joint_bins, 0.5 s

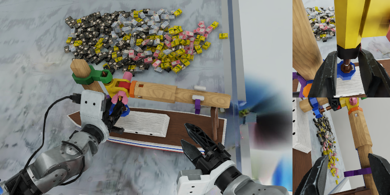R joints -23 -51 63 28 -34 -34 -52, 273 -123 162, 72 70 1, 23 -26 94, 49. L joints -24 27 -44 0 -37 11 33, 363 50 151, 93 -20 -32, -21 -98 -1, 23. Camera 0 -198 717, 53 25 -81, 14 -97 -21

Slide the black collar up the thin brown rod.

128 128 128 128 128 128 128 156 128 127 128 130 129 125 127 39
